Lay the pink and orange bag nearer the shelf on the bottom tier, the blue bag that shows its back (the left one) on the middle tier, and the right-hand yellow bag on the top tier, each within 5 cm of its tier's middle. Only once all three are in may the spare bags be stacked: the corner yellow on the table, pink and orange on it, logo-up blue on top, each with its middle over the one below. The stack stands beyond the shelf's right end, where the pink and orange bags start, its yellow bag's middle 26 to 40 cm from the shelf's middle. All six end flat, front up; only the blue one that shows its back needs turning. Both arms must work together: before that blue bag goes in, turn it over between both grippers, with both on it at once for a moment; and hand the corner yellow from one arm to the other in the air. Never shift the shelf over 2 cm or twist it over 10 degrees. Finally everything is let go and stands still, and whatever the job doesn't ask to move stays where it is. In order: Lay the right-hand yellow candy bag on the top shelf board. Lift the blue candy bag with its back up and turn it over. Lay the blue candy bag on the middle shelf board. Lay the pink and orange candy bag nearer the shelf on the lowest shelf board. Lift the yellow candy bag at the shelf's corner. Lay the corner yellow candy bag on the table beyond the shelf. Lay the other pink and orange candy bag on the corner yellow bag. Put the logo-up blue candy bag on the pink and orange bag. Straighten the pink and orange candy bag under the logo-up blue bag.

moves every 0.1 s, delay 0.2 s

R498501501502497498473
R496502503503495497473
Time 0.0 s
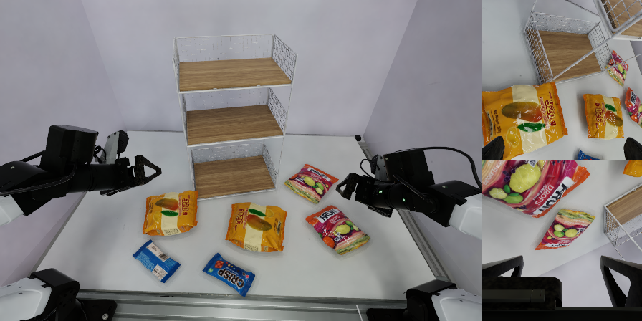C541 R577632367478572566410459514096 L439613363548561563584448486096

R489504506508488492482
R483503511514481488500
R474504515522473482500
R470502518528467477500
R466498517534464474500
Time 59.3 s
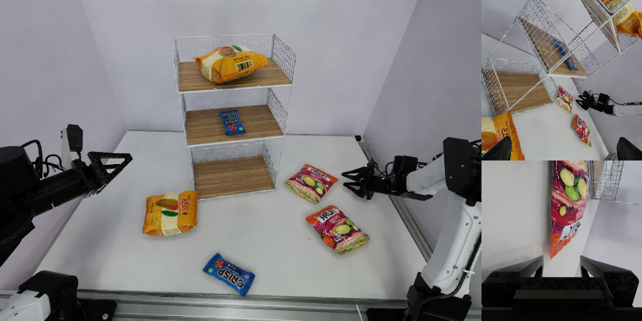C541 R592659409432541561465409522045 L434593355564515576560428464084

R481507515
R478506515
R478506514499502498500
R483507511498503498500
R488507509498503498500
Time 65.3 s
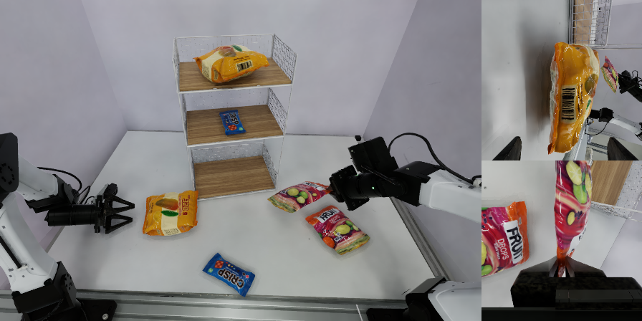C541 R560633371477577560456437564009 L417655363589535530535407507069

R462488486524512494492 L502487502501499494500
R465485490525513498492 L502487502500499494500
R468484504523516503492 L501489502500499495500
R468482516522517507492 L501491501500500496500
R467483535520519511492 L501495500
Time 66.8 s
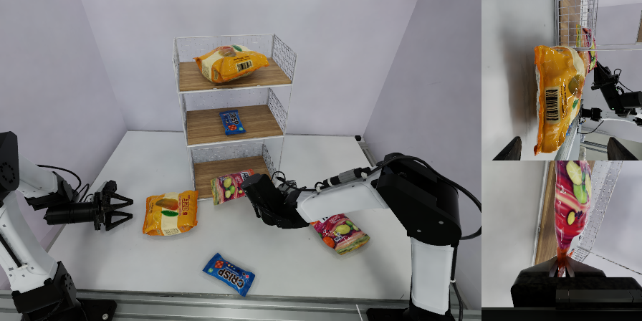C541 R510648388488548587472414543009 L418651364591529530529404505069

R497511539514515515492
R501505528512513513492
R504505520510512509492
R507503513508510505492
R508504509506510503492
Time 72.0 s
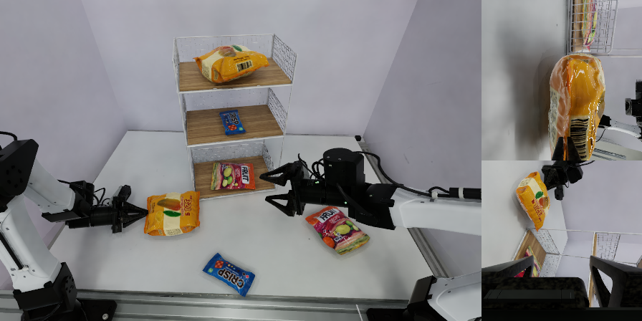C541 R512612354411530534474405517069 L427659366589531532530405508003

R503504474502484499500 L501497499
R502505483502490499500 L501497500
R502504489502493499500 L501491500
R502503492502495500500 L500485501
R502503493502496500500 L501470501
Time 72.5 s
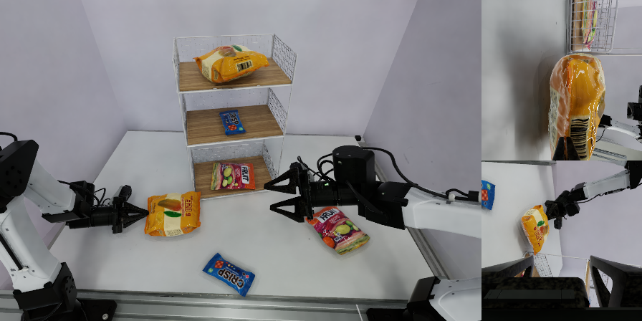C541 R513610345406529515472405510069 L427659366589531532531405507002

R501502494502497500500 L501458500
R501502495 L501457501
R501500497 L500462502499501497498
R500500498 L500476503498501497498
L500486502498501497498
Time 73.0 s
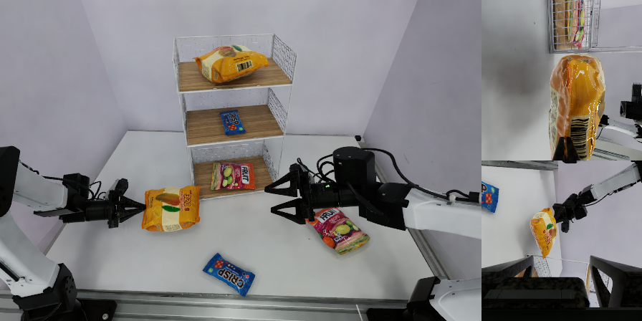C541 R514611343405529512471405508069 L427649365589532533532406506002

L500490503499501497498
L499490505502501498498
L499490507503501498498
L499489507503501498498
L499490507503501498498
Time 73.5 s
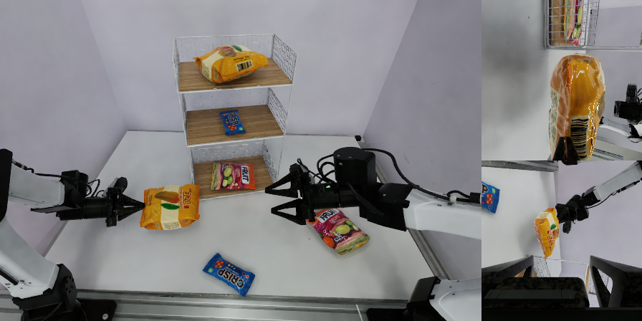C541 R514611343405529512471404507069 L428647364589533531531406510002

L499492505503501498498
L500494502502501498498
L501497499
L502497499
L501497499
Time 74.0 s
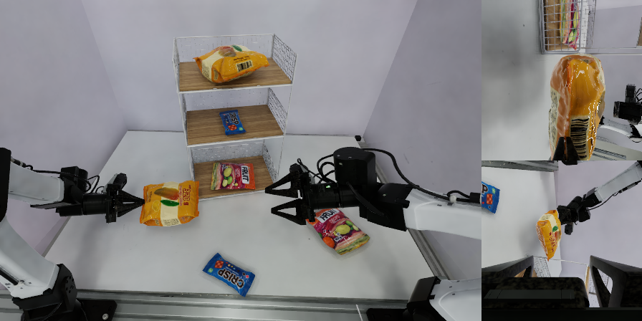C541 R514611343405529512471404507069 L427645366589533532532406507002

L501497500
L501497500
L501498500
hold
hold
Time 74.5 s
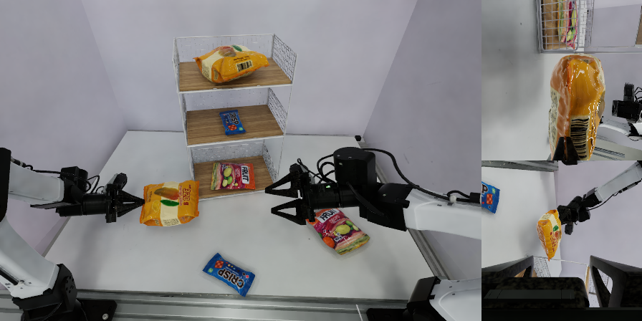C541 R514611343405529512471404507069 L427644366590531531531405507002

hold
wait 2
L501500496
L502499491499501500498
L510495484498503501498
L517489477497505501498
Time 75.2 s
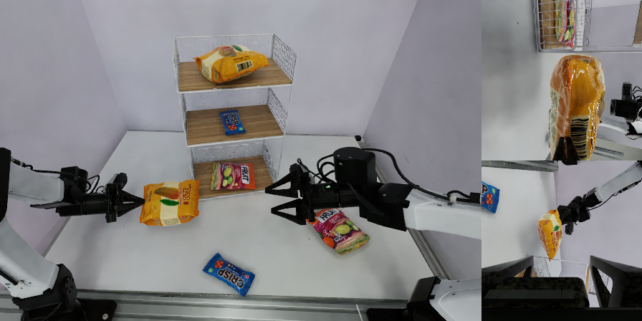C541 R514611343405529512471404507069 L428644366590530531530405507002

L529479471498508502498
L540475465496510502498
L550471463493511502498
L554471465490511502498
L553472472490507503499
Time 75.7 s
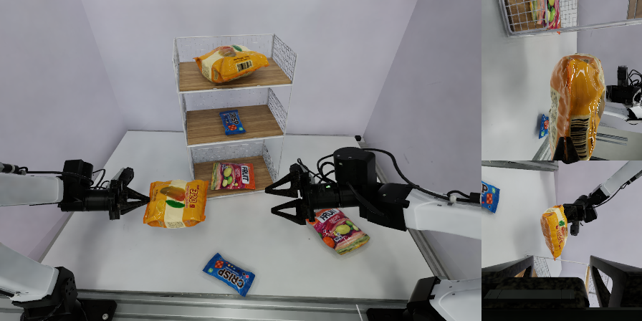C541 R514611343405529512471404507069 L437634359593529522530405498002

L550473481492503504499
L541475495495496504499
L535475505498492503499
L523479516501488502499
L516482522504486502499
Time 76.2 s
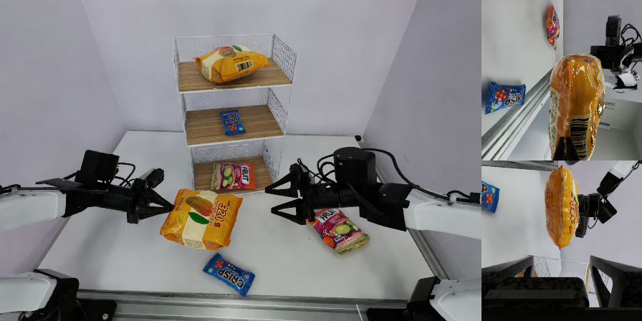C541 R514611343405529512471404507069 L459621343596528496528404501002

L508485525507486501499
L504487525509486501499
L502488524510488501499
L501489522511489501499
L501489521511489501499
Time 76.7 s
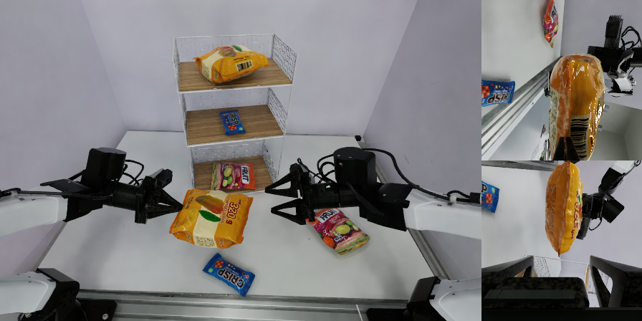C541 R514611343405529512471404507069 L464619342596529496529405509002

L501489521511490501499
L501490520511490501499
L500493518509492501499
L500496515507493501499
L499499511504495501499
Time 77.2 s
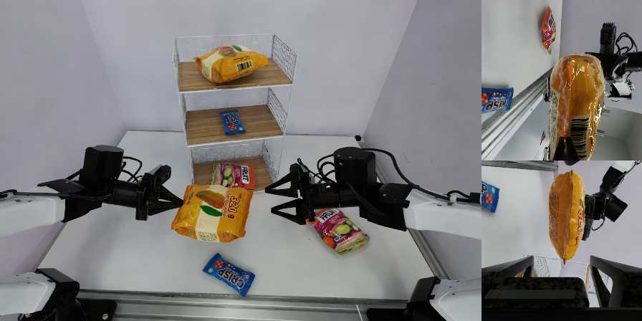C541 R514611343405529512471404507069 L464617344596528502528404506002

L499500507503496501499
L499500504
hold
hold
hold
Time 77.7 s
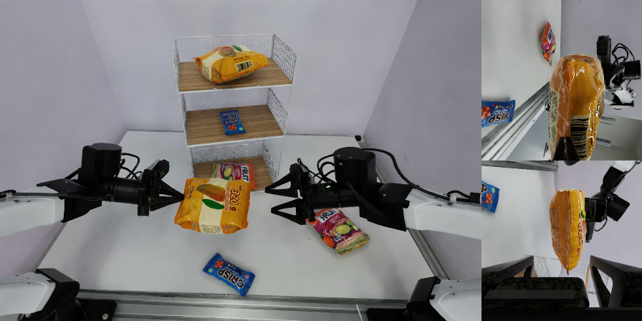C541 R514611343405529512471404507069 L464616348595529508529404503002

hold
R496499500500500499500
R492497500500500498500
R482493500501500495500
R473488498501499493500
R471486500502500494500
R474492502502501495500
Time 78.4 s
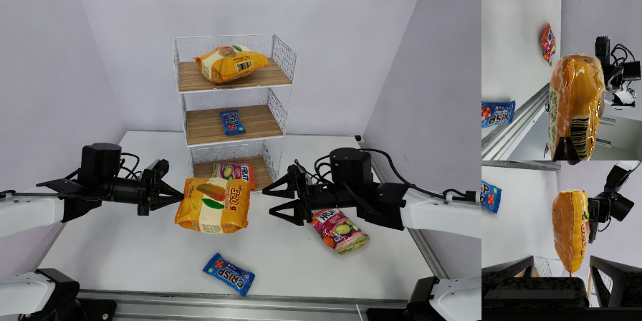C541 R511611343406532512469405507069 L464616348595529509529404502002

R480501504501502496500
R480504504500501496500
R483500504
R486494503
R491491502
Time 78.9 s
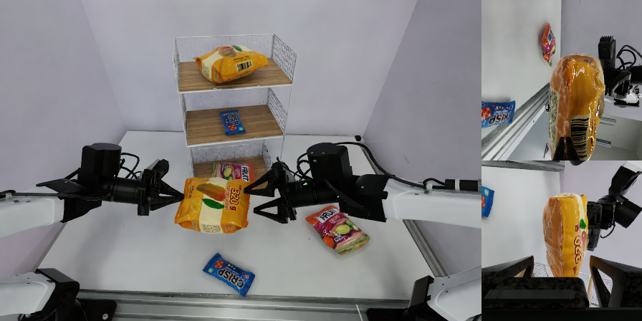C541 R502611343408537512464407507069 L464616348595529509529404502002

R494490501
R495490501502500502460
R496490501501500502460
R496490501501500502460
R496490500501500502469
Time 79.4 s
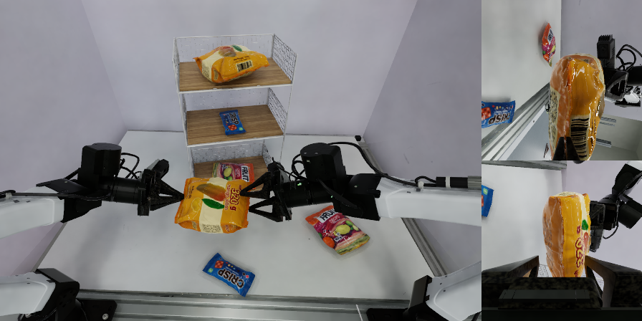C541 R500612343408538512463407507044 L464616348595529509529404502002

R496490500502500502475
R496491500501500501490
R496491500502499502495 L501501499
R496491500502499502495 L501501499
R497492500502499502500 L501502499
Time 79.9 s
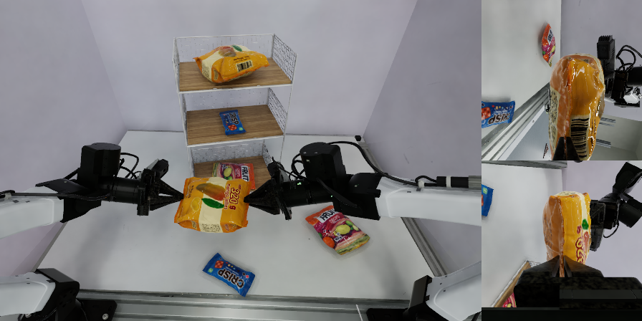C541 R500612344408538513462408507005 L464616348595529509529404503002

R497492500502499502496 L501502499
R497492500502499503496 L501502499
R497493500502499503496 L501502499
R497493500502499503496 L501502499
R497493500502499503496 L501502499500501501540
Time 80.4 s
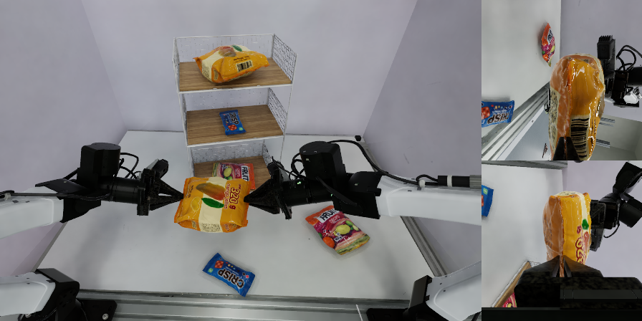C541 R500612344409539513462408507005 L464616348595529509529404503002

R497493500502499503496 L501502499500501501540
R497492500502499503496 L501503500500501501540
R499487501503500504496 L498508502498498502515
R500486502503500504496 L498510502497498503510
R500486502503500504496 L498510502497497503500
R500486502503500504496 L498510502497497503500
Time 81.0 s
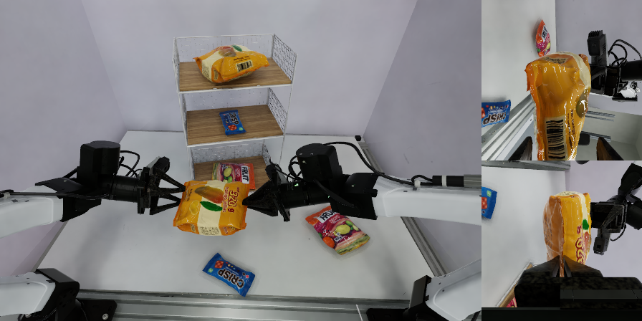C541 R499614343409540511461408508005 L465614347596527507527404499053

R500487502503500504496 L498510502497497503500
R501490501502500503496 L498509502497498502500
R501492500 L495509501497498503500
R501494499 L492508501497499503500
R501496499 L483505501497499503500
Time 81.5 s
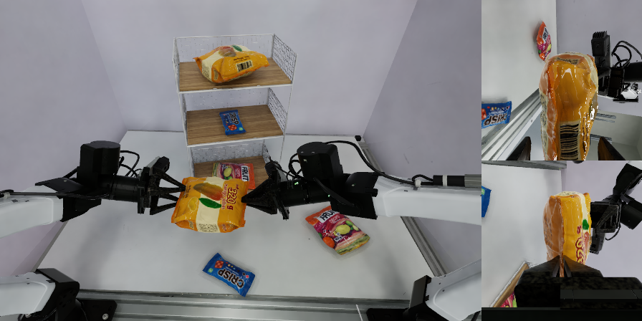C541 R499611343408538512463407506005 L465614347596527508528404499054

L475500501498499503500
L462490500497495502500
L455476496498493500500
L453465490495486500500
L455461485490481501500
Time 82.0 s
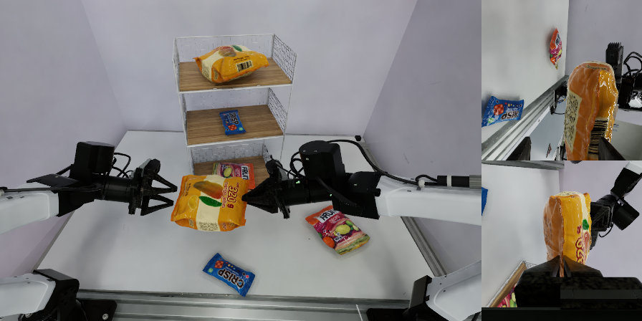C541 R499610343408536512464407506005 L457617350593533513533406505054

L461464480481475503500
L464470479474469504500
L469481481471467504500
L473490484469467504500
L479499489473473502500
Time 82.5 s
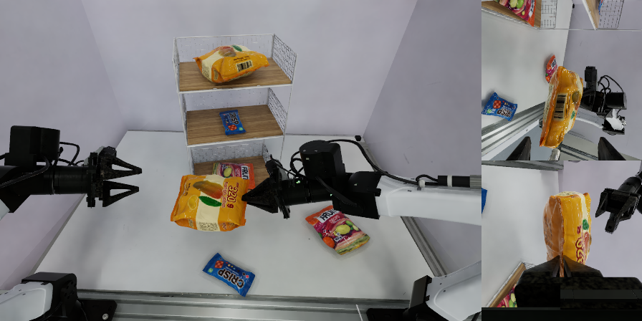C541 R499610343408536512464407505005 L441600347585538536532408520054

L483502493478478502500
L488506497484486501500
L492504497489491500500
L495501499494494499500
L498499499496496499500
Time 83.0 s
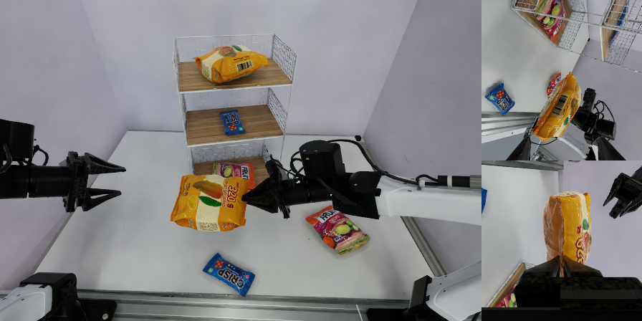C541 R499610343408536512464407505005 L435597343572550547528416547054

L498497500497497499500
L498497500498497499500
L499497501
L499498501
hold
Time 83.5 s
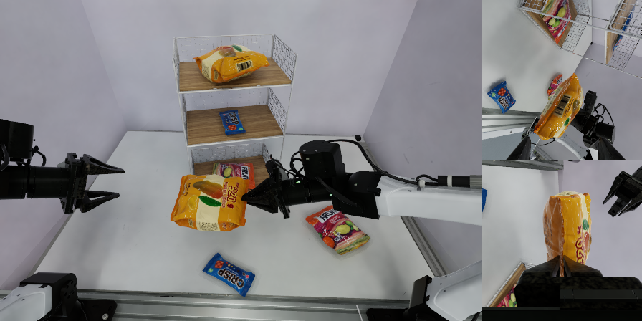C541 R499610343408536512464407505005 L434598342571552547526418551054

hold
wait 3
R507502503500502500496
R513503505499503500496
R532506511499508500496
R548510514498512500496
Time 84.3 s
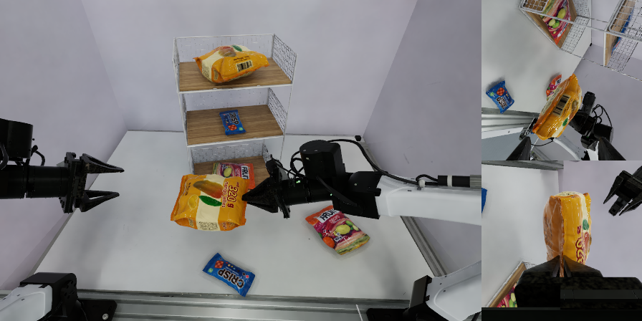C541 R499610344408536513464407506005 L434597343571552548525418552054

R570520514497517500496
R581527515495520500496
R586538510494523501496
R585544505494524501496
R578550500493524501496
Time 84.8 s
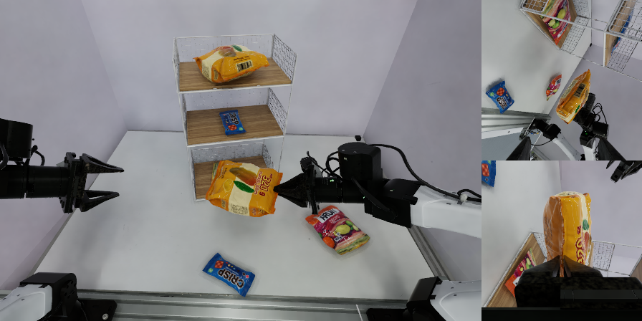C541 R522611352411533532469406512005 L434597343571552548525418552054

R572552500493524501496
R565549510493526501496
R561547519493528500496
R559538534493532499496
R561529545494535499496
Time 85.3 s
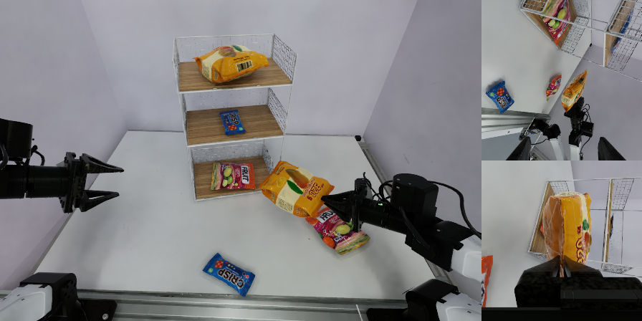C541 R553623356427532561479405524005 L434597343571552548525418552054

R557521554496536498496
R554517557497535497496
R539514559498530496496
R529507561500526496496
R516501563505522496496
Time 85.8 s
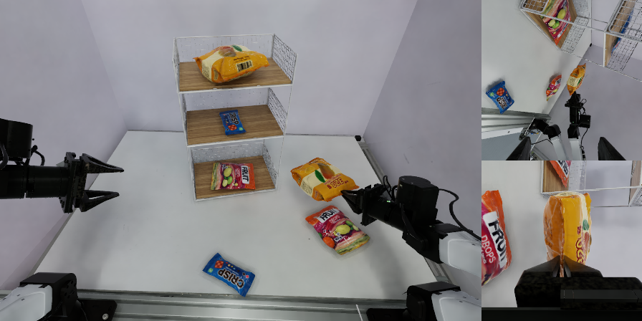C541 R574635373457541580488409540005 L434597343571552548525418552054

R507503563507520496496
R500512554506517496496
R497520545505515497496
R500522532505513497496
R502522524505511498496
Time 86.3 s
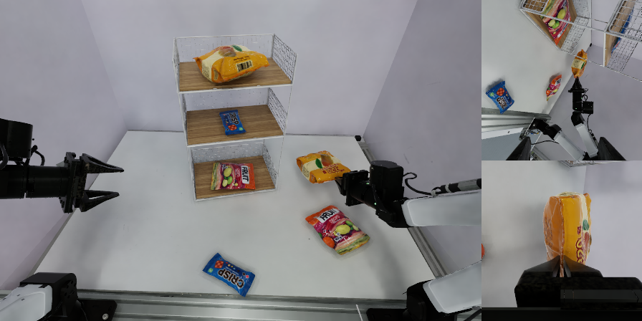C541 R577642395477545586491411545005 L434597343571552548525418552054

R504517514506509499496
R504514509506507499496
R504509505506506500496
R503507502505505500496
R503507499503504499496
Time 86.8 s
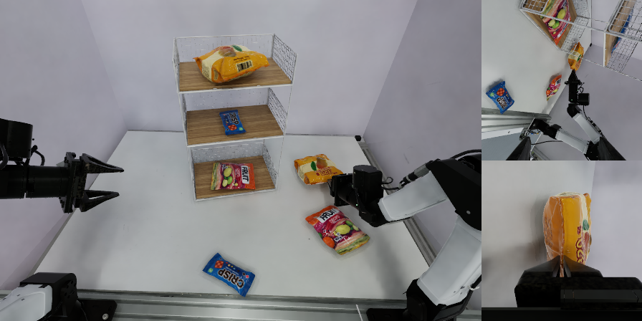C541 R576652402484545588493410544005 L434597343571552548525418552054

R503508497501504499496
R504509496500504499496
R504510495499504498496
R504510494499504498496
R504511494499503498496
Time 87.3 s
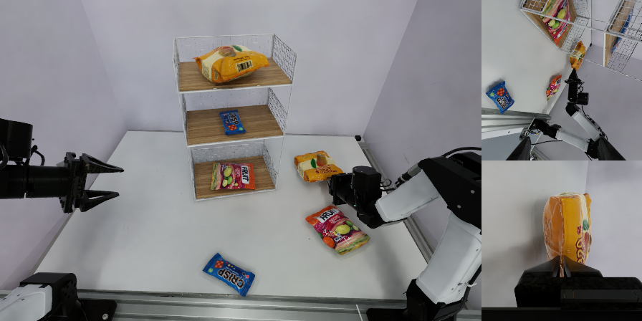C541 R576651404484540590494409540004 L434597343571552548525418552054

R504511494499503498496
R504511494498503498496
R503509493498502499496
R503506495
R502503497
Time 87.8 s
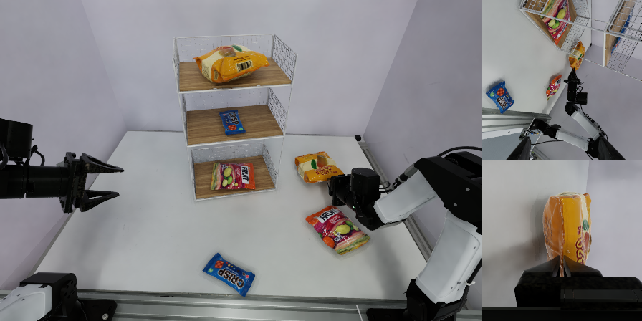C541 R577653403486540590494409540004 L434597343571552548525418552054

hold
hold
hold
hold
hold
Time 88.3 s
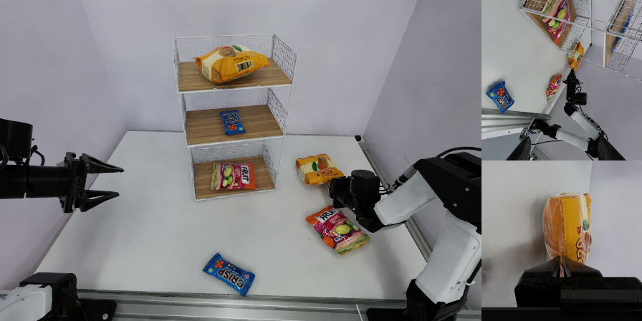C541 R577654402487541590494409541004 L434597343571552548525418552054

hold
R499501500499500500540
R499501500499500500540
R499503499499500499533
R501512496494500498500
R501515495493500498500
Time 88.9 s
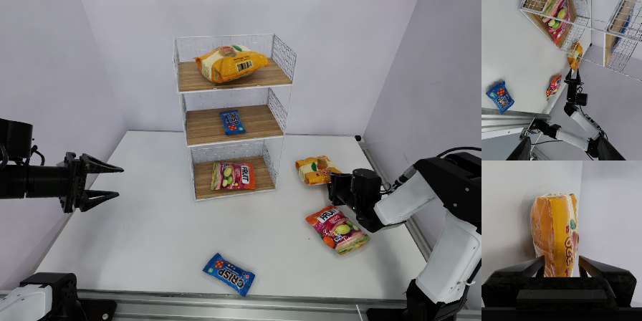C541 R577650403486536592495407536043 L434597343571552548525418552054

R501516495492500498500
R501516495492500498500
R501514495493500498500
R502509493495500498500
R502504491497500499500
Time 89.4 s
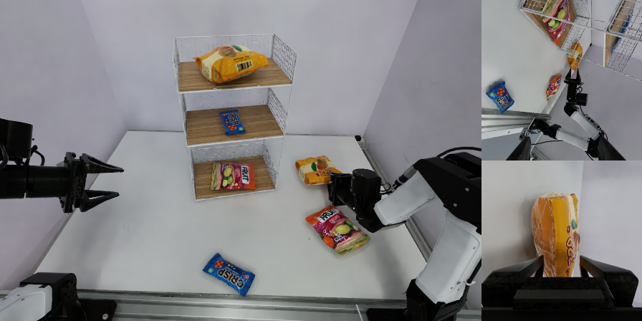C541 R577652403487538592495407538044 L434597343571552548525418552054

R501497483499500498500
R501492475500500496500
R497488467500499489500
R493485466499498482500
R487480469498496471500
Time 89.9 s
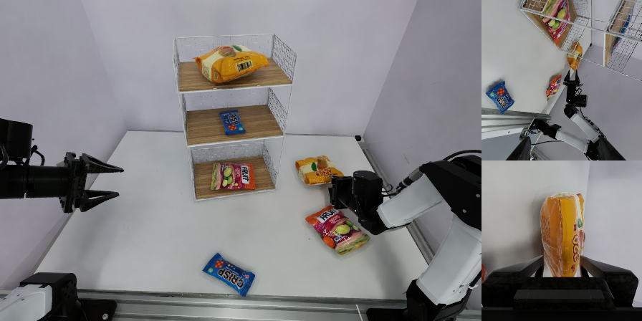C541 R577651399487540591493408540044 L434597343571552548525418552054

R485478471497495461500
R484487468492493453500
R483492468489492449500
R483507462484489448500
R485521455479487447500
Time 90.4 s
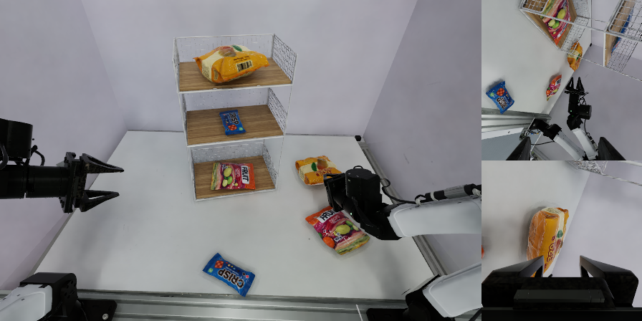C541 R566638388491540591462414534044 L434597343571552548525418552054

R490535447475485446500
R494540443474483446500
R501537440475482445500
R507534439476480444500
R516523440480479443500
